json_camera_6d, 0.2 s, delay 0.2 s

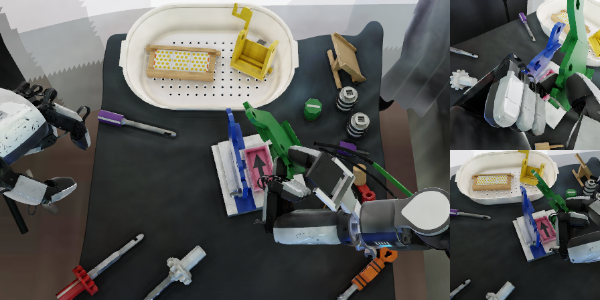R 93 13 764, -21 -75 63, 78 -51 -35, 8, tips 17 90 77, 17 58 81, 20 76 14, 36 76 4, 53 77 -6. L -196 16 666, 88 32 35, 29 -95 14, 39, tips 43 -102 62, 39 -38 65, 22 -65 6, 36 -66 -10, 51 -64 -22. Camera 843, -2 -37 -93
{"right": {"position": [0.093, 0.013, 0.764], "rotation": [-0.587, -0.423, -0.691, 0.783, -0.514, -0.350], "gripper": 0.008, "thumb": [0.017, 0.090, 0.077], "index": [0.017, 0.058, 0.081], "middle": [0.020, 0.076, 0.014], "ring": [0.036, 0.076, 0.004], "little": [0.053, 0.077, -0.006]}, "left": {"position": [-0.196, 0.016, 0.666], "rotation": [-0.379, 0.025, 0.925, 0.287, -0.947, 0.144], "gripper": 0.039, "thumb": [0.043, -0.102, 0.062], "index": [0.039, -0.038, 0.065], "middle": [0.022, -0.065, 0.006], "ring": [0.036, -0.066, -0.010], "little": [0.051, -0.064, -0.022]}}

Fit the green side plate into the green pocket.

{"right": {"position": [0.089, 0.018, 0.790], "rotation": [-0.469, -0.635, -0.614, 0.882, -0.372, -0.290], "gripper": 0.000, "thumb": [0.017, 0.091, 0.077], "index": [0.017, 0.058, 0.081], "middle": [0.020, 0.076, 0.014], "ring": [0.036, 0.076, 0.004], "little": [0.053, 0.077, -0.006]}, "left": {"position": [-0.280, -0.002, 0.707], "rotation": [-0.430, 0.167, 0.887, -0.210, -0.974, 0.081], "gripper": 0.045, "thumb": [0.043, -0.102, 0.062], "index": [0.039, -0.039, 0.065], "middle": [0.022, -0.065, 0.006], "ring": [0.036, -0.066, -0.010], "little": [0.051, -0.064, -0.022]}}
